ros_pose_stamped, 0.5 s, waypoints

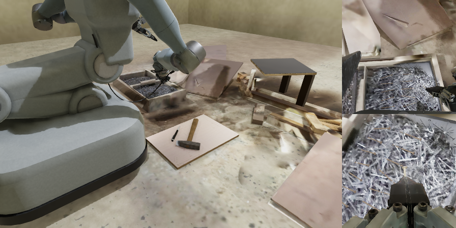R 429 220 143, 40 54 -74, 47 -81 -35, 1. L 410 286 420, 79 -9 -61, -14 -99 -3, 101. Camera -360 -881 685, 53 69 -50, 79 -61 0
right_pose: {position: {x: 0.4287, y: 0.2204, z: 0.1428}, orientation: {x: -0.914, y: -0.185, z: -0.267, w: 0.244}}
right_gripper: {position: 0.0012}
left_pose: {position: {x: 0.4097, y: 0.2865, z: 0.4201}, orientation: {x: 0.893, y: -0.067, z: 0.444, w: 0.019}}
left_gripper: {position: 0.1014}

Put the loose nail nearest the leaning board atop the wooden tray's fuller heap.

right_pose: {position: {x: 0.4045, y: 0.2461, z: 0.1380}, orientation: {x: -0.902, y: -0.243, z: -0.252, w: 0.252}}
right_gripper: {position: 0.0000}
left_pose: {position: {x: 0.4096, y: 0.2864, z: 0.4203}, orientation: {x: 0.893, y: -0.067, z: 0.444, w: 0.019}}
